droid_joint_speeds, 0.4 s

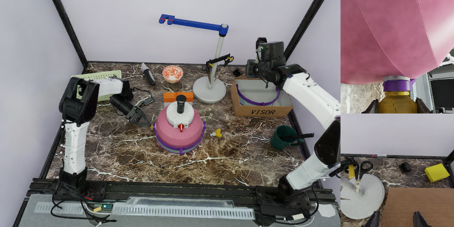R joints 21 94 84 -28 14 9, 468 -292 256, 81 0 -59, 1 -100 1, 39. L joints -19 128 86 -83 66 61, 258 147 96, -51 -80 -32, -49 -3 87, 41. Camera -198 36 863, 56 2 -83, 4 -100 0

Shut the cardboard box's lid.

[-0.22, 0.18, 0.31, -0.47, -0.24, -0.09, 0.96, 0.00, 0.00, 0.00, 0.00, 0.00, 0.00, 0.66]
